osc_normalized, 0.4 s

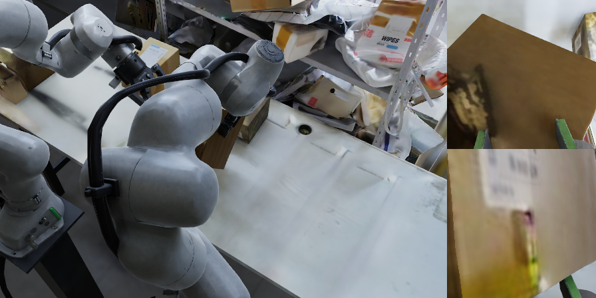R 422 -113 259, 1 30 -95, 100 3 2, 63. L 416 113 236, 4 -74 -68, 100 4 1, 62. Camera -303 -552 1260, 51 32 -79, 54 -84 0

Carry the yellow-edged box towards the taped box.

[0.213, -0.262, 0.049, 0.005, -0.002, -0.010, -0.42, 0.221, -0.258, 0.057, 0.074, -0.005, -0.012, -0.42]
